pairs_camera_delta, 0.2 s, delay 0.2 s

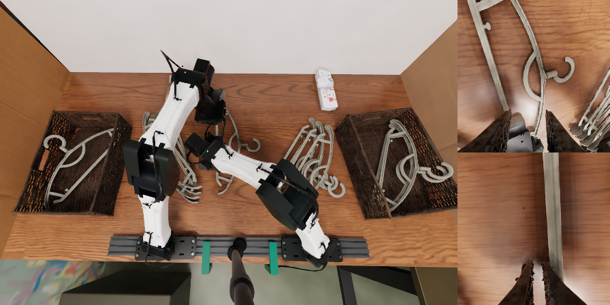R -62 36 818, -6 8 100, 100 3 6, 6. L -31 -110 736, 38 31 87, 92 -3 -39, 31. Camera 791, -1 -36 -93

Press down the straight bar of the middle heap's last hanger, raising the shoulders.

R: position x=+23 y=-5 z=-3 rotation rx=-0.4 ry=+0.5 rz=+0.4 grip=+1 | L: position x=+0 y=+0 z=+0 grip=+1
